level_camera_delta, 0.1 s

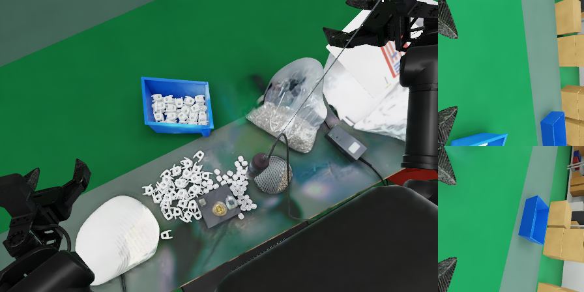R 274 744 502, -63 56 54, 65 1 76, 95. L -373 772 138, -17 61 77, 97 -2 23, 89. Camera 981, 0 98 22, 100 0 0

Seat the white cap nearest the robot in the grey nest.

L522508491497500499491
